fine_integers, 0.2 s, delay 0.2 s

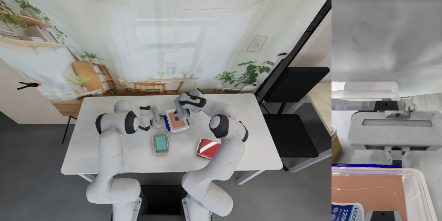R 627 -97 86, -17 62 -77, 96 27 0, 0. L 621 14 40, 23 -85 -48, 97 26 0, 0. Camera -148 -40 1255, 57 2 -82, 2 -100 -1
62743,-9700,8640,-15247,-20227,-5567,0,62080,1381,3994,13207,17229,-7831,0

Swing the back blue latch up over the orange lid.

62252,-9503,7748,-15145,-20201,-5519,0,62478,838,2267,13769,17808,-7379,0
